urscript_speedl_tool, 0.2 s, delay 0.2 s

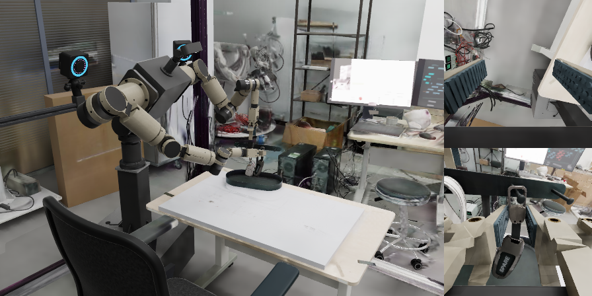R 199 719 1895, 61 29 74, 79 -19 -58, 21. L 175 738 2197, -3 100 -1, -31 -2 -95, 76. Camera 884, 0 34 94, 100 0 0

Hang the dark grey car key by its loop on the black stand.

speedl(in_tool([0.000, 0.000, 0.000, 0.00, 0.00, 0.00]), a=5) # right
rq_move(124) # right
speedl(in_tool([0.000, 0.000, 0.000, 0.00, 0.00, 0.00]), a=5) # left
rq_move(0) # left
